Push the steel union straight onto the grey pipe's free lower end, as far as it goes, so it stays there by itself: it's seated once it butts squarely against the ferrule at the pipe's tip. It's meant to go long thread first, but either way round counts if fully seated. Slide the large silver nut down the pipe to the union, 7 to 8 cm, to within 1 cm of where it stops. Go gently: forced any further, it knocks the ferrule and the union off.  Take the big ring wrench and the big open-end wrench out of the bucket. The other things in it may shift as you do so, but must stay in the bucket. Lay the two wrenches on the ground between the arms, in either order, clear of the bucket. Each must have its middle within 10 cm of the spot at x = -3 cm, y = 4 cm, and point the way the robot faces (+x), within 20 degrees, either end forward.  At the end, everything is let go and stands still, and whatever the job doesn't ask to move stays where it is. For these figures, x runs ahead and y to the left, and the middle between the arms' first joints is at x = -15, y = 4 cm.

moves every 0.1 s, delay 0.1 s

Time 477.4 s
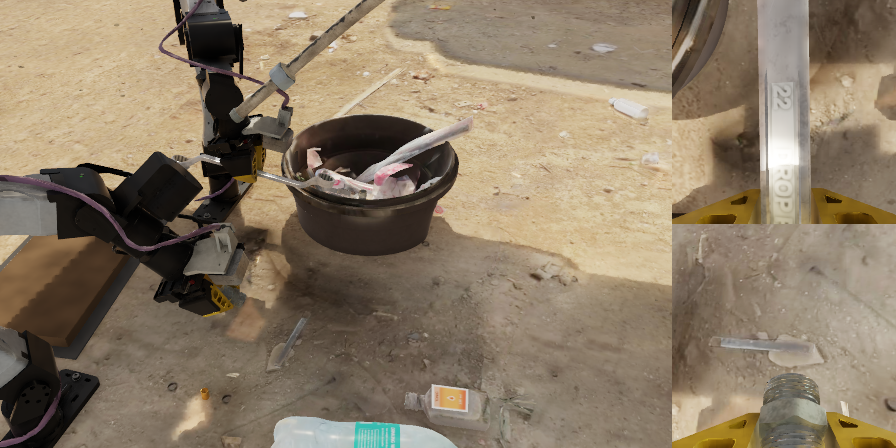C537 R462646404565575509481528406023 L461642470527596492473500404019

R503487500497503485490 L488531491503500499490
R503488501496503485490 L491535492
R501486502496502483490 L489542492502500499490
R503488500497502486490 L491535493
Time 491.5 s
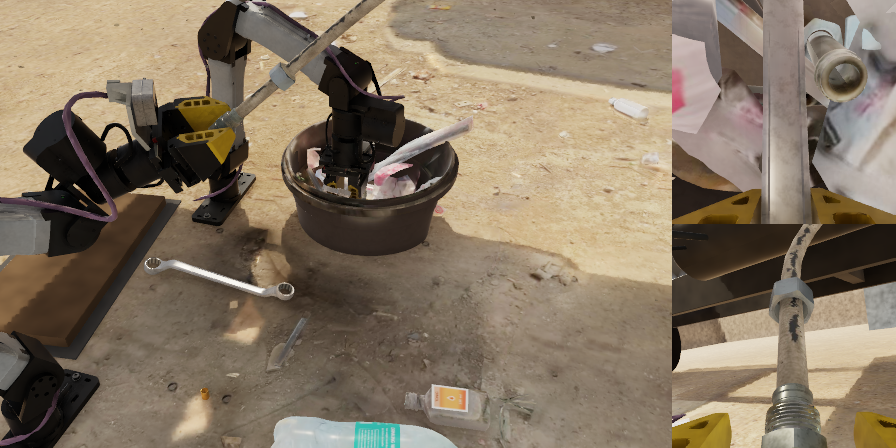C537 R467583417591462514521514403050 L504664491499600501595501470018

R502508501 L500499499500501500483
R502507501 L500499499500500500482
R502501501496502509500
R502495500493503516500
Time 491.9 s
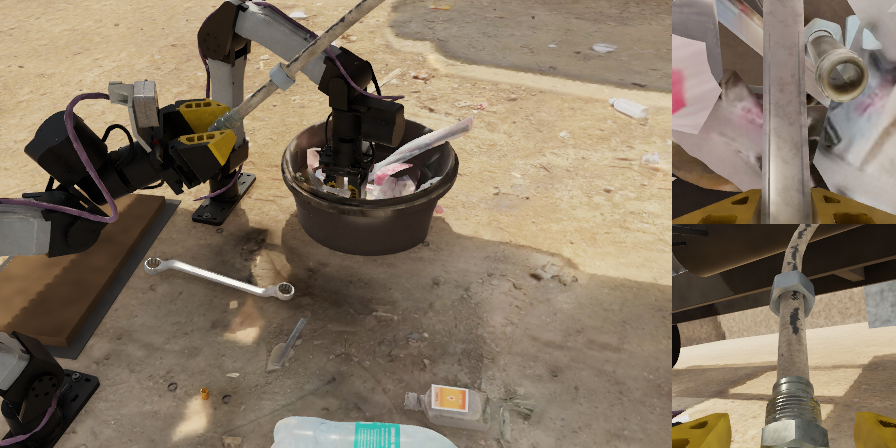C537 R467585417592464515520512403050 L504664491499600501595501469018

R501485498491504520505
R498479497491505522505
R500487498489505525505 L500488498504500498490
R503497500487505528500 L499477496509501496490
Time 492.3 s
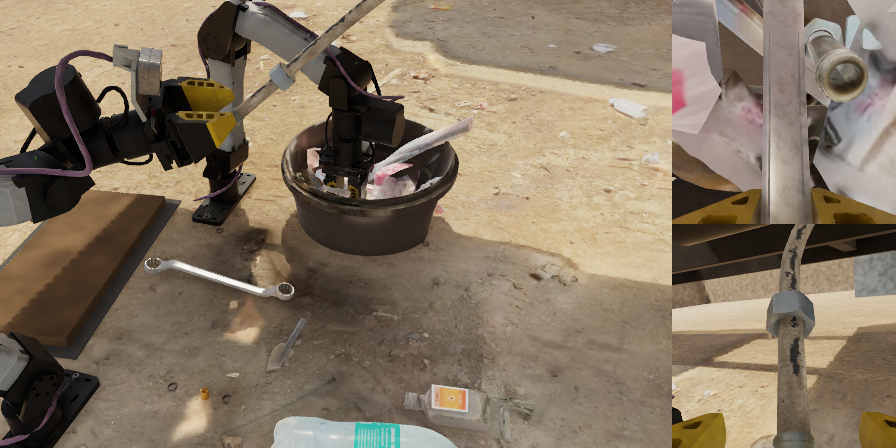C537 R468577417597480513515509401055 L504664491499600501595501469018

R512502501486504530500 L500464495515502492490
R517501501487504531500 L501456496519503488490
R525499500490502528500 L500460502520504487490
R527500498493501525500 L499468508520503488490
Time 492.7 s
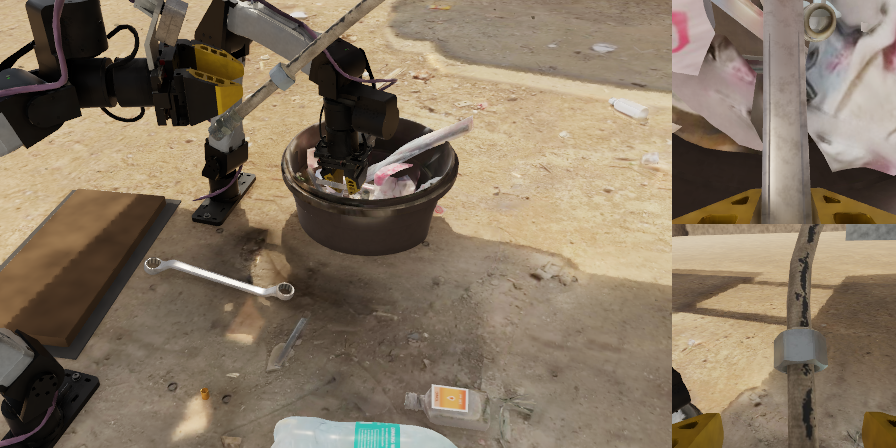C537 R473570418599506510510501400056 L504654485508599508593496462018

R524503499495500521500 L500475512519502489490
R519507502497498515496 L502474511518503488490
R514509503499497510500 L504472510516503487490
R511508502500498506500 L505473508515503486490
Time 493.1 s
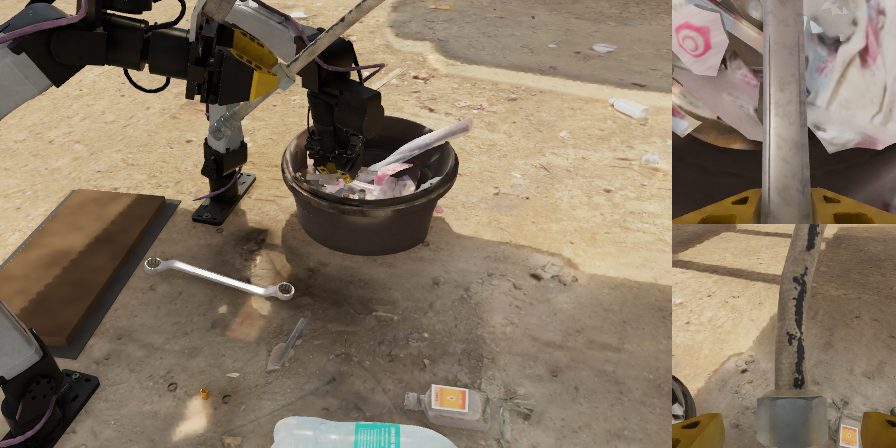C537 R483570418597525507508497400054 L502648484517596521589493455018

R507500502502498502500 L506477509512502488490
R503493502503499499500 L506479509511501489490
R500490501503499498500 L507479510510501489490
R500488500503500497500 L507479508510501489490
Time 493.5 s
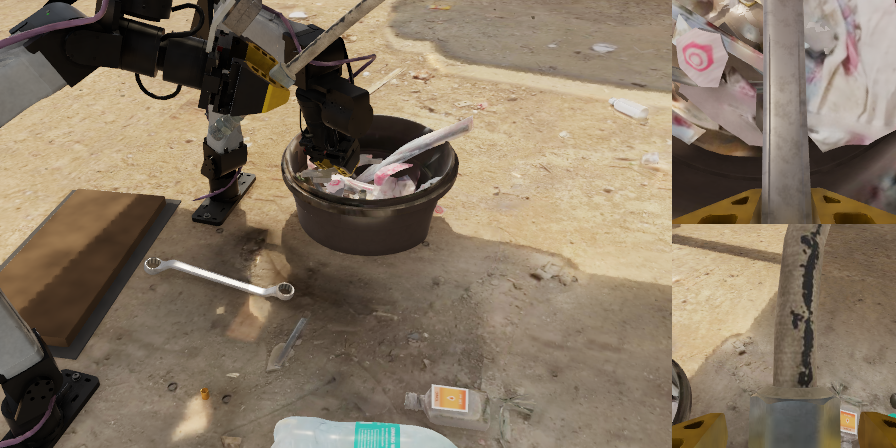C537 R485573419595531507509496401053 L502643484526593528586491450018

R500488500503500497500 L506479507510502489490
R500488500503500497500 L506478507509502489490
R500490500503500498500 L507479507509501489490
R501494500 L507482508508500491490
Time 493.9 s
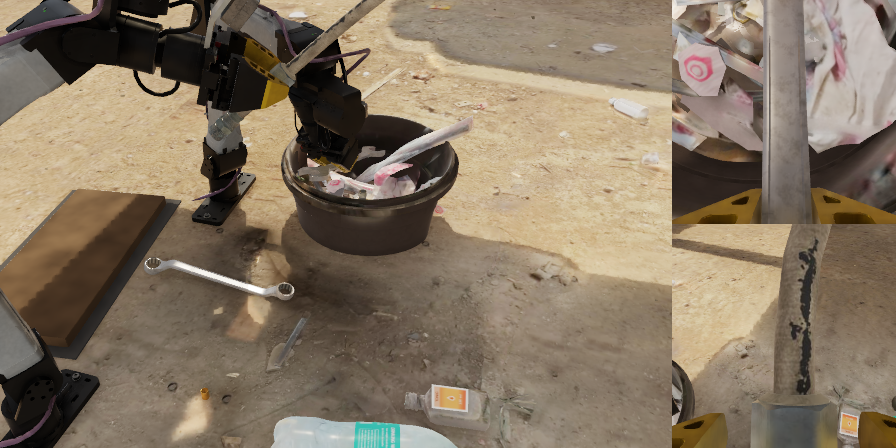C537 R485571418595530508509497400053 L502641483530590530584490447018

R501498500 L507484509506499492490
L507487509506499493490
L506488508505499493490
L506488508505499493490
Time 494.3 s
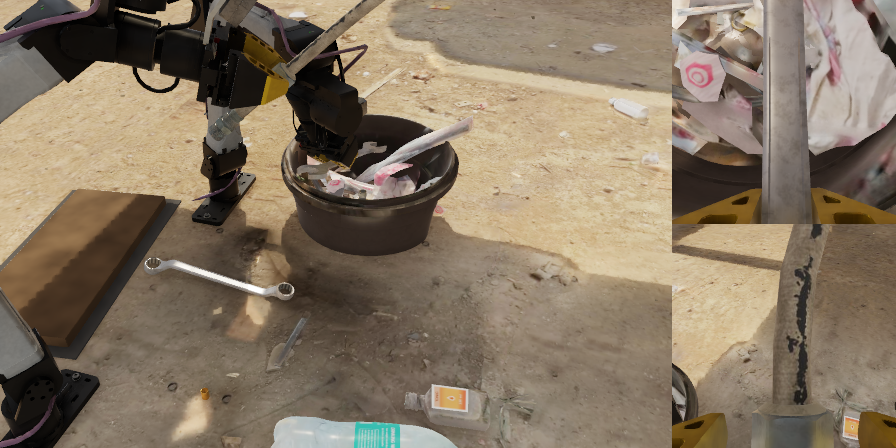C537 R485570418595529508509498400053 L502639484532589532583489446018

L506488508505499493490
L506489506504499494490
L505491505503499495490
L503494503502499497490
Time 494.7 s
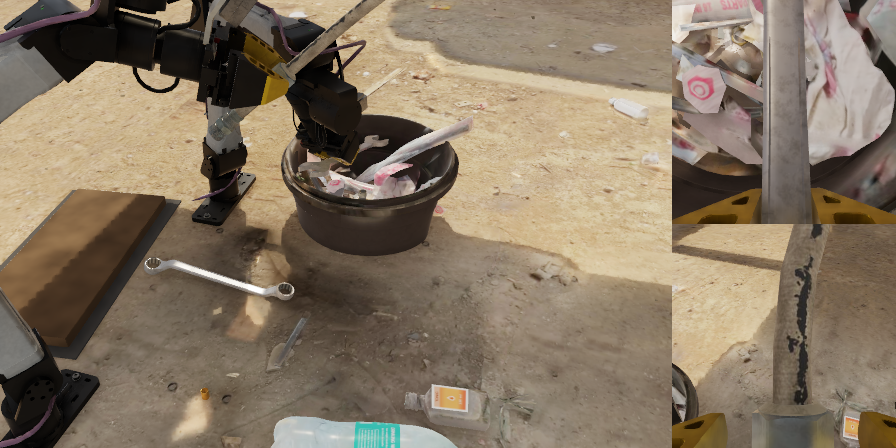C537 R485570418595529509509498400053 L503637485535587534583488446018

L501498502
hold
hold
hold
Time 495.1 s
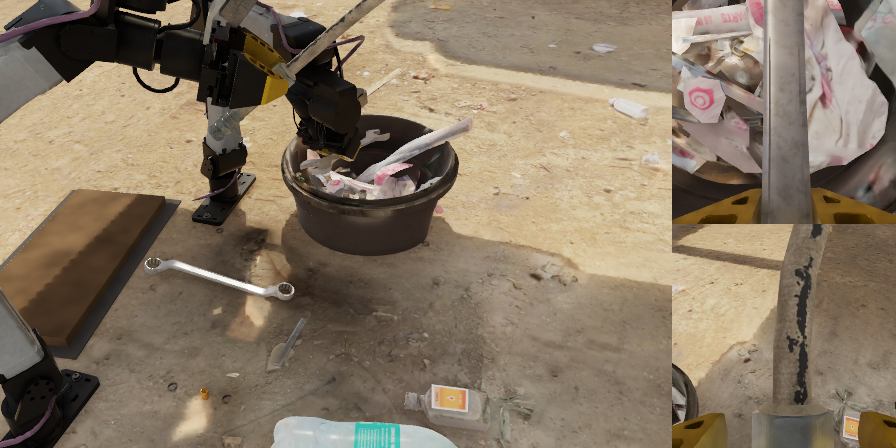C537 R485570418595529509509498400053 L504636486537586536583487446018

hold
R500500501500500500470 L492501494501506500490
R500500501500500500470 L483502488501512499490
R500500500500500500485 L473502482502519499490
R500500500500500500493 L468503481503523499490
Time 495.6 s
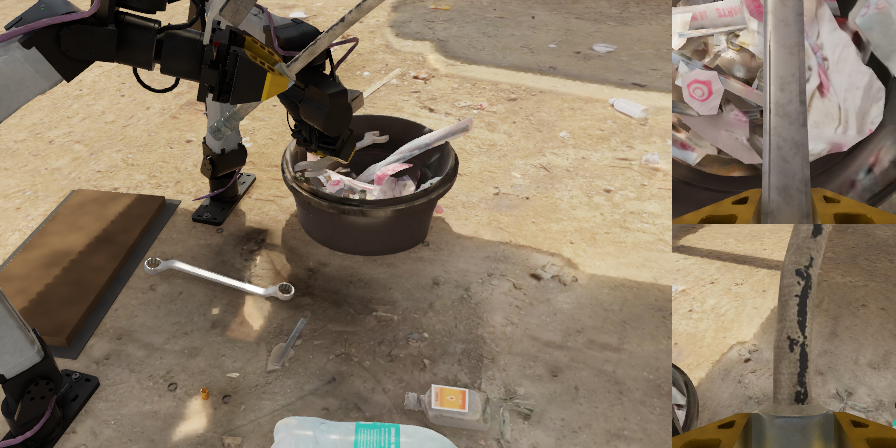C537 R485570418595529509509498400031 L500636483540585534579487440018

R500500500500500500493 L468503480504525498490
R500500500500500500493 L470505479504525497490
R494506500 L470506479504526497490
R487511499 L471505478504525497490
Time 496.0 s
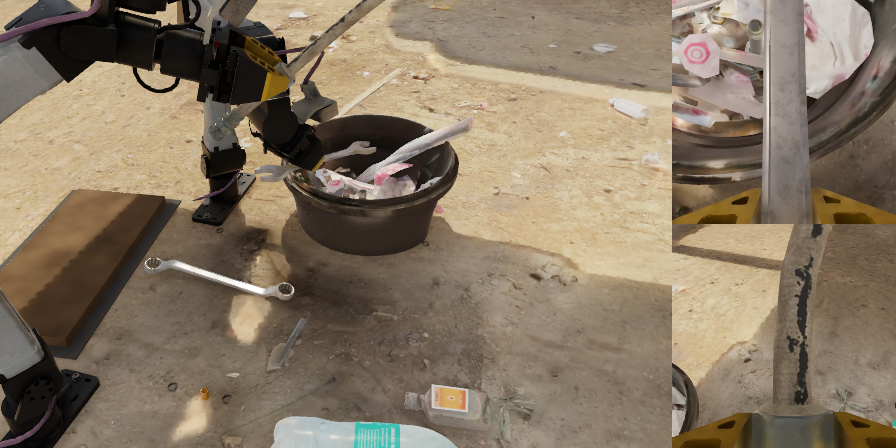C537 R485570418595529509509499400031 L488636476549583525560488421018

R480517498 L471504478504525497490
R476522497 L471505477504525497490
R475522496 L470508478504526497490
R475522496 L469510477504526497490
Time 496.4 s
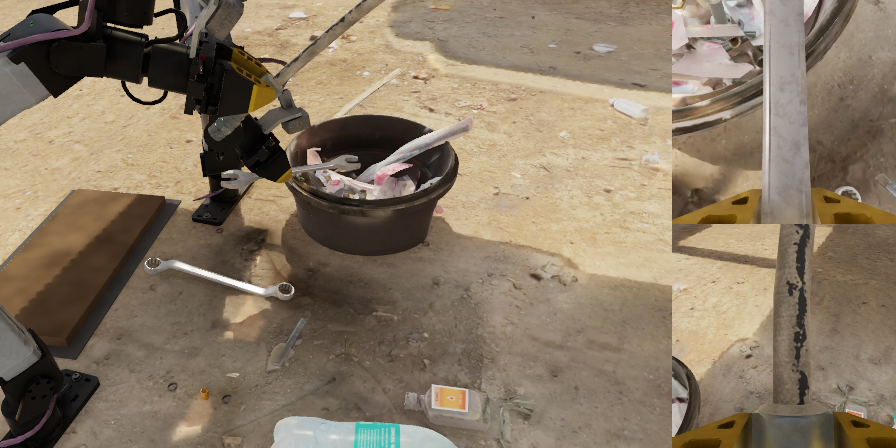C537 R480575418596528509510499400031 L477637468556582513536490407018

R478519497 L469515477504524497490
R482516497 L470518477504523497490
R487511497 L478518482503518497490
R490509498 L480523483502515497490
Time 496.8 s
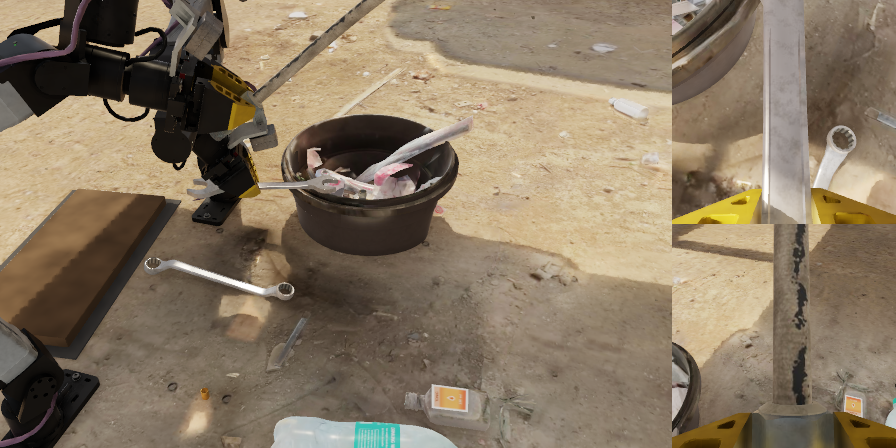C537 R474580417596528509509499400031 L464641461560580499507494400018

R491509498 L480529482502514497490
R490509498 L476534480502515497490
R491507498 L482528483501511498490
R494506498 L484531483501510498490
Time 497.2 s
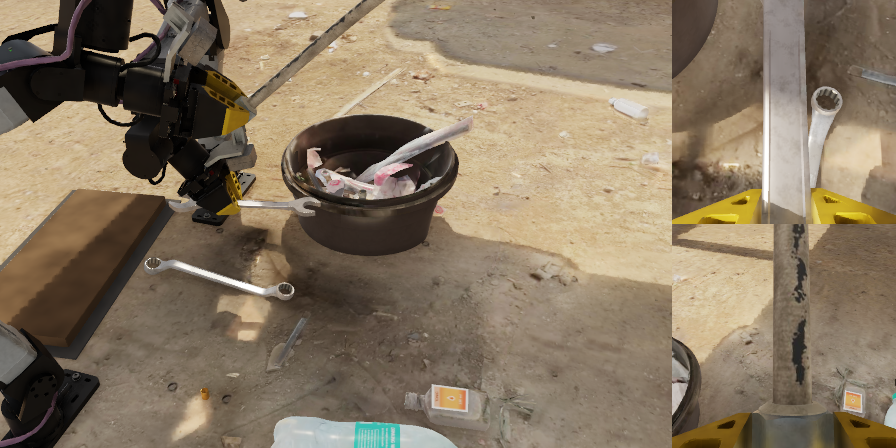C537 R473581417596528509509499400031 L457647457560579493494495400018

R495505498 L483534483501509498490
R495504498 L479541483502511498490
R495504498 L482535485502509499490
R495504498 L483535485501509499490
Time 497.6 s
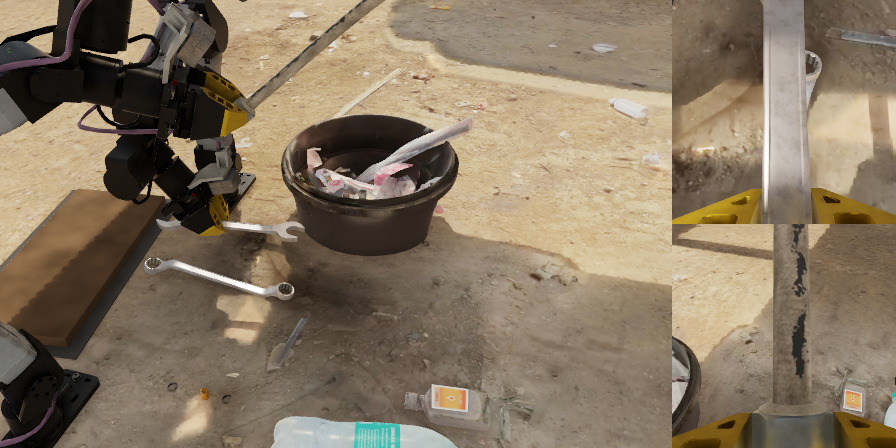C537 R472581417596528509509499400031 L450657453560579487482497402018

R496504498 L482535483501509499490
R497503498 L479541483502510498490
R498502499 L478546482502509498490
R499501499 L482545483501507499490
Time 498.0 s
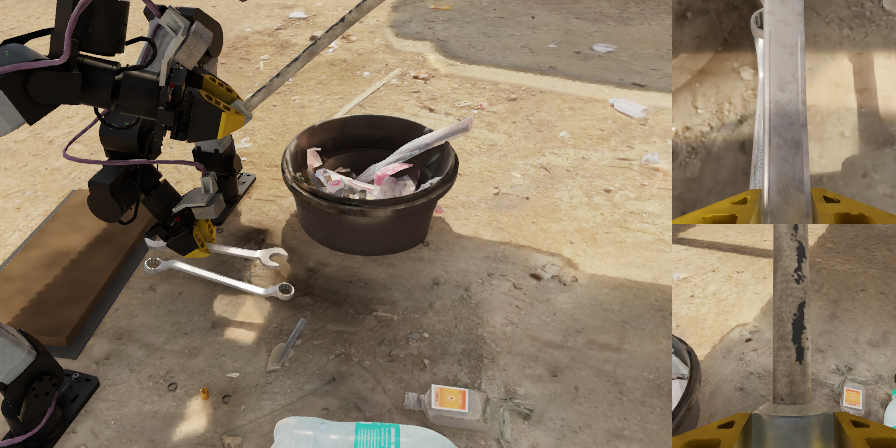C537 R471582417596528509509499400031 L444665449560579483475498403018

L487539484500505499490
L491534486499503499490
L493530489
L495527492
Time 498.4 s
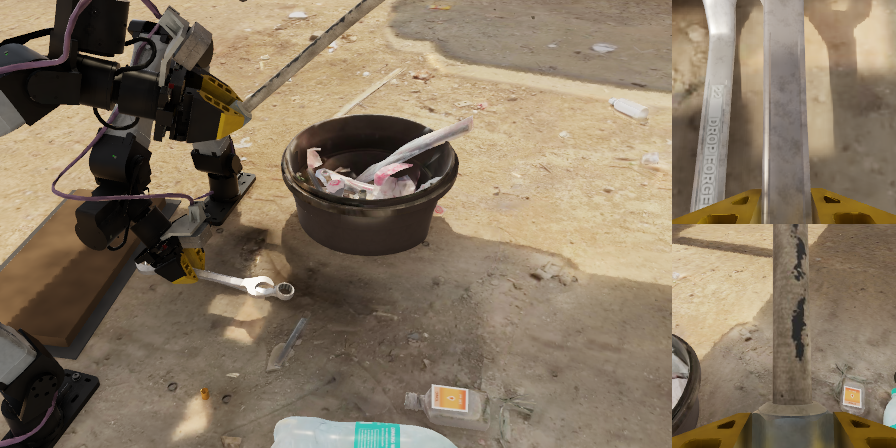C537 R471582417596528508509499400031 L439675445559579481470499404018

L497524494
L499521496
L500518497
L501517499
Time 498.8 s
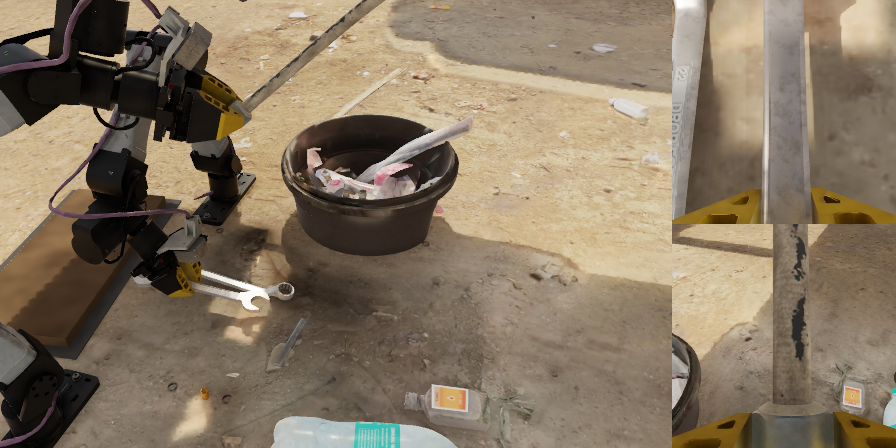C537 R471582417596528508509499400031 L437680442559579480469499405018

L501517500
L501518501
L502519502
L503517504
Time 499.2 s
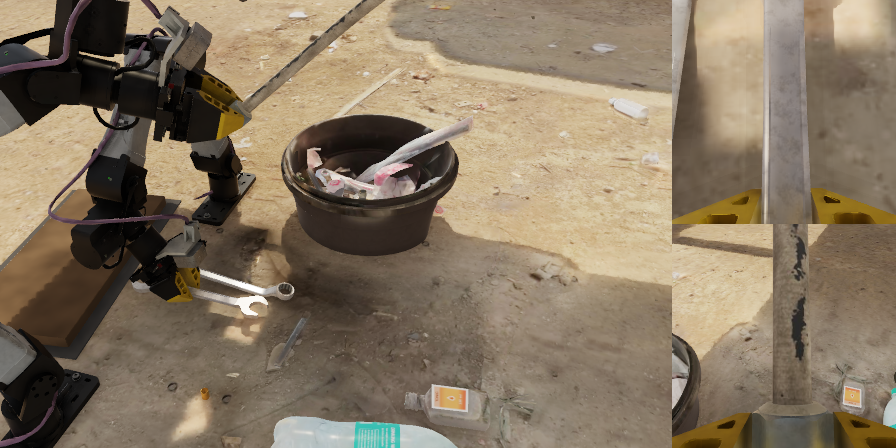C537 R471582417596528508509499400031 L437682441558579479469497405018

L503514504
L503512504
L503511504
L503511504
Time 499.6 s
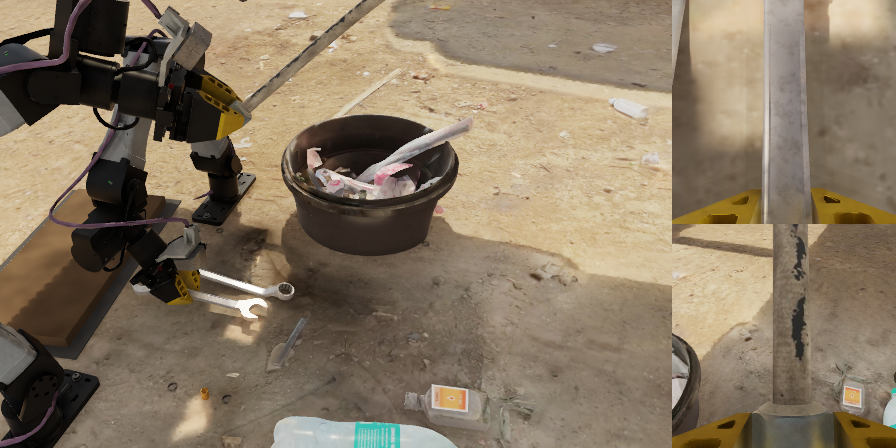C537 R471582417596528508509499400031 L437683441558579479469497405018

L503511504
L503510504
L502506503
L501502501
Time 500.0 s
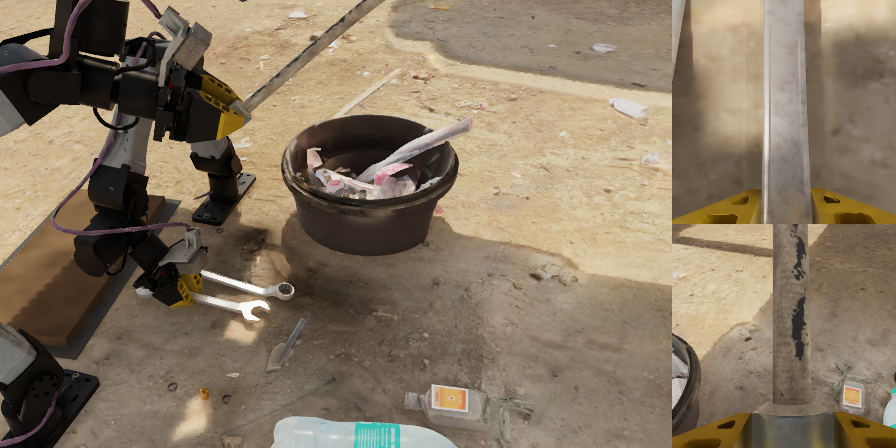C537 R471582417596528508509499400031 L437686442559578481469500405018

hold
hold
hold
hold
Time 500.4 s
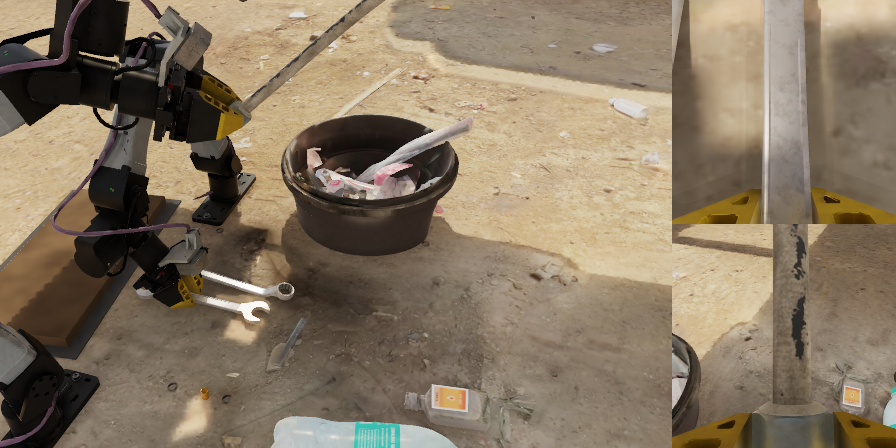C537 R471582417595528508509499400031 L437685442559578480469499405018

R500500499500500500520 L500500501501500500518
R500500499500500500520 L500500501501500500518
R501498500500500499513 L500500500501500500516
R501495503502499498500 L498502501
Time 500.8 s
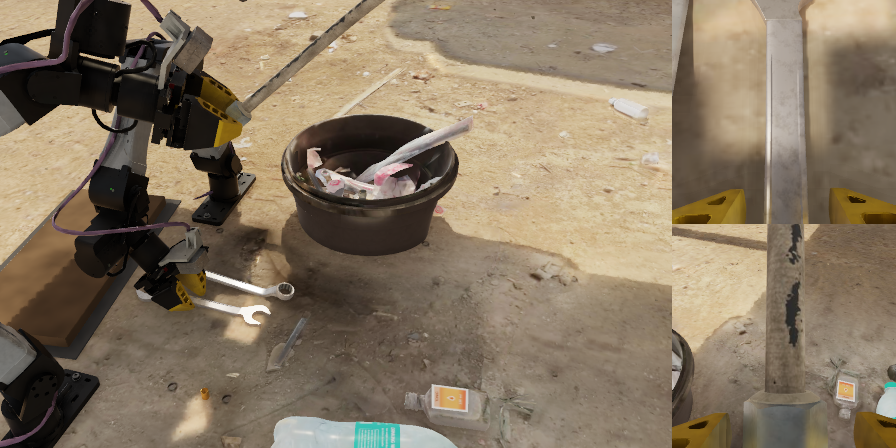C537 R471583416595531507508496400050 L438685442561576479469499405035

R501494503503499497500 L497502502
R501494503503499497500 L497502502502500503500
R502495503503499498500 L497502501
R501496502503499498500 L497502501
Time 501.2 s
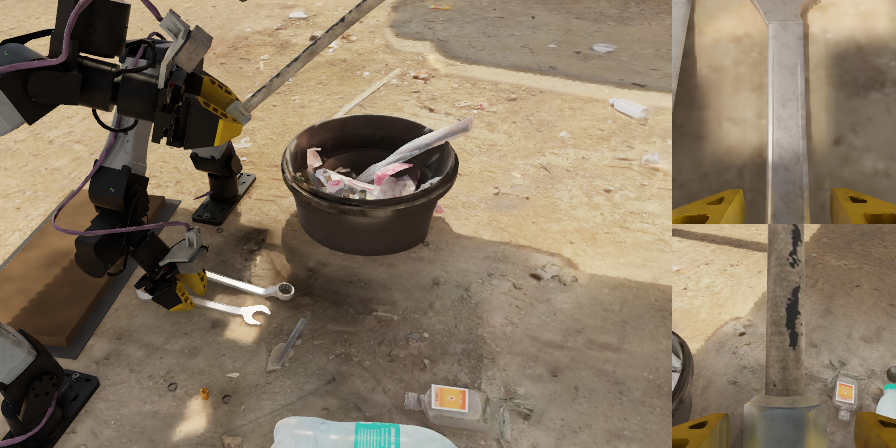C537 R471583416595530507508497400050 L438685442561576480469499405035

R492496501 L497492500
R484495501 L497481499
R475494499 L497466499500500503500
R470495496 L497455500500501505500
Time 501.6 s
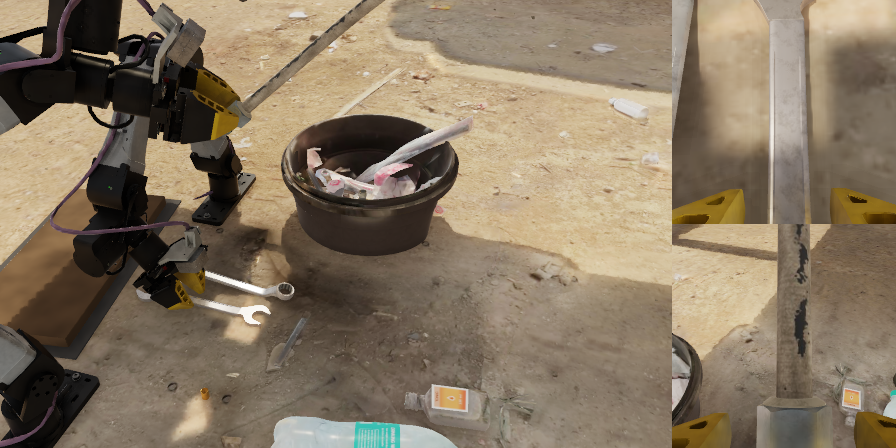C537 R469581418596527510510499401050 L438683442560578481469501405035

R473496493499502502500 L498454501500501505500
R478496490499504502506 L497458504502501507510
R483498489499505502506 L497466508505501507510
R486501490498504502500 L498471509506501508506
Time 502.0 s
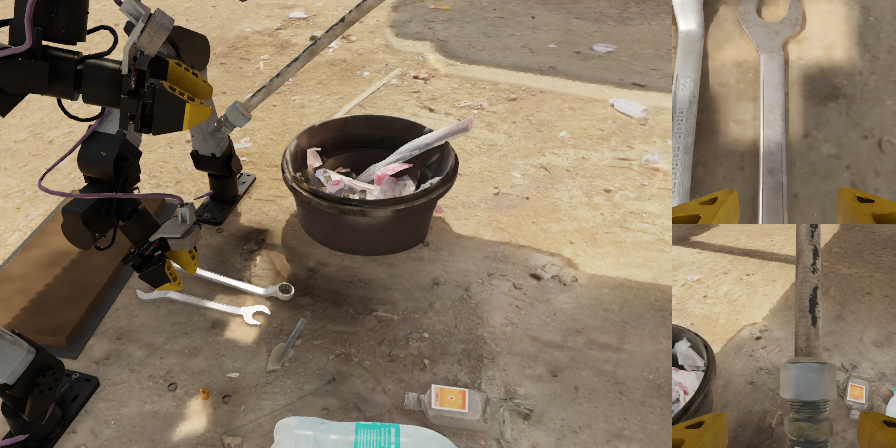C537 R461578418596526512512499401054 L436670440556580479469497405042

R488502491498503502500 L499474509505501508500
R490501492499503501500 L500478508504501507500
R493500493 L500481507503501506500
R495500493 L499483505502501505500
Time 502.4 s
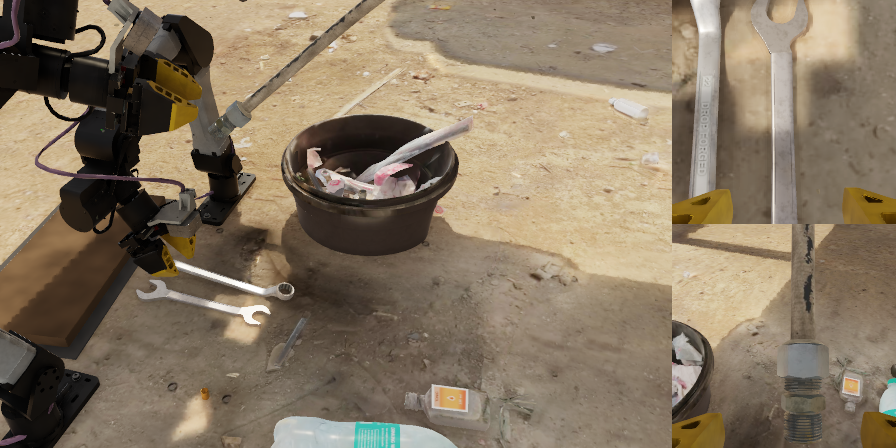C537 R457578417596527510511499401055 L435663442551585484469500405046

R497501494 L499484504501501505500
R497501495 L499484503501501505500
R497500495 L500483502500501505500
R497501496 L500483502500500505500
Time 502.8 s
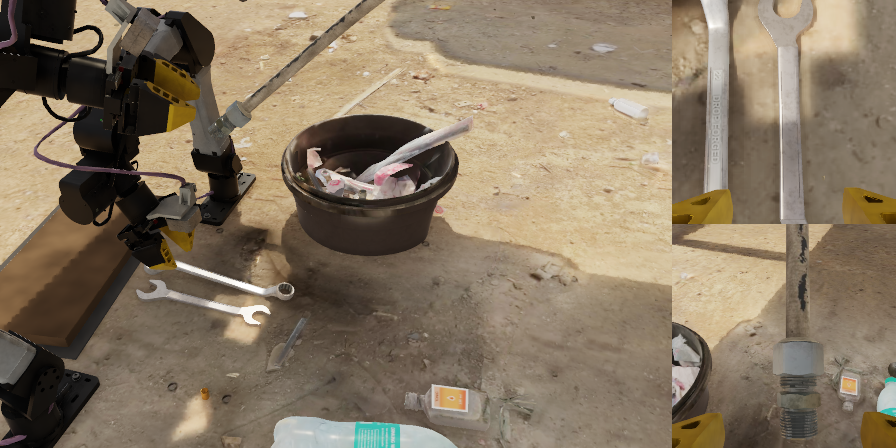C537 R457578417596527509510499400055 L434661443548587486468502405046

R498500496 L500485502499500504500
R499500497 L500488501499501503500
L501491501
L501492500
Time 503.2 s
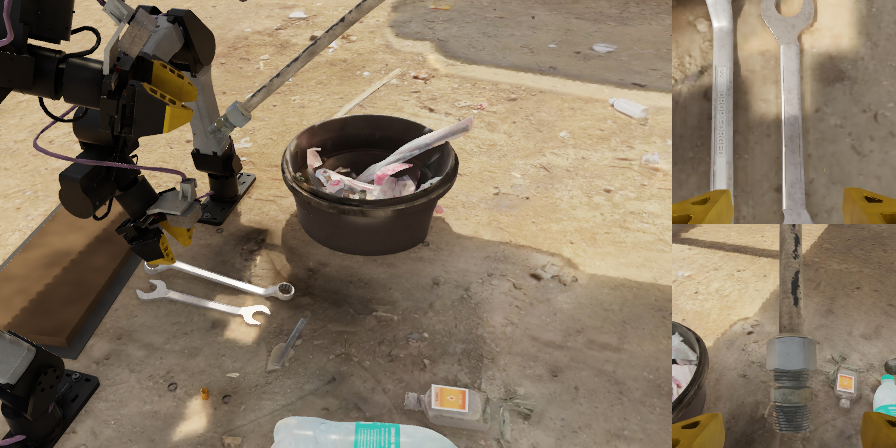C537 R457578416596528508509498400055 L434659443546588487468503405046

L501492499498500502500
L501492499498500502500
L501492499
L501495499
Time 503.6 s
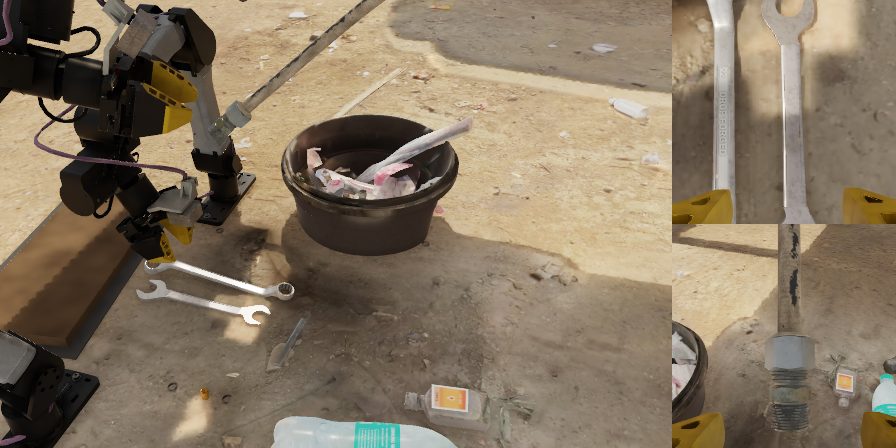C537 R457578416596528508509498400055 L434658443545588487468502405046

L500498500
hold
hold
hold
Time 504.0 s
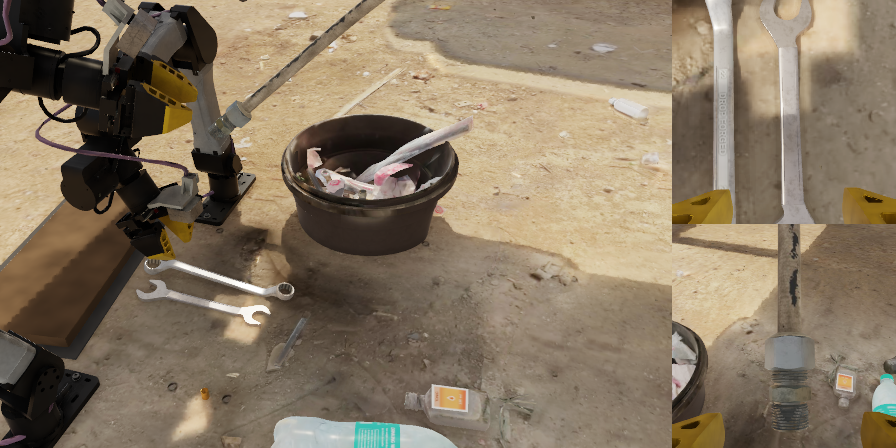C537 R457578416596528508509498400055 L434657443544588486468501405046

hold
hold
hold
hold
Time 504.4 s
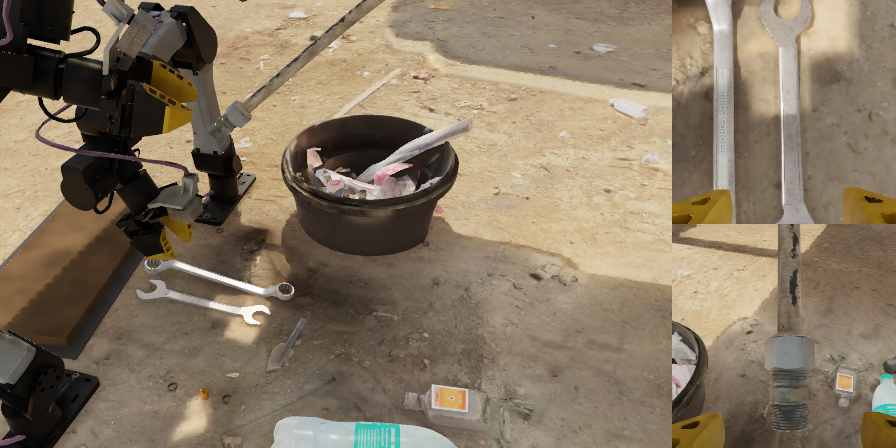C537 R457578416596528508509498400055 L434657443544588486468501405046

hold
hold
hold
hold
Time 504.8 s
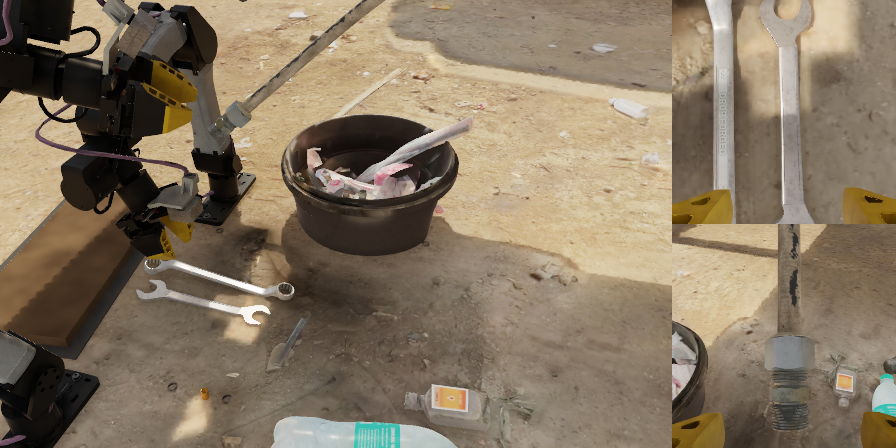C537 R457578416596528508509498400055 L434657443544588486468501405046

hold
hold
hold
hold
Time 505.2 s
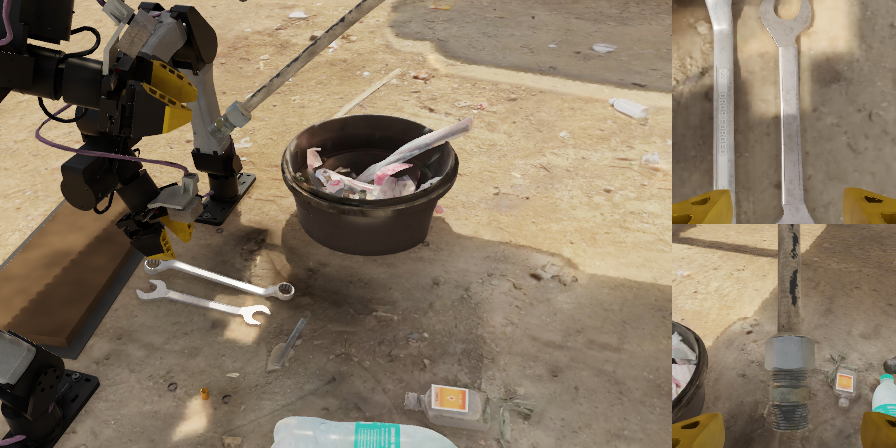C537 R457578416596528508509498400055 L434657443544588486468501405046

done
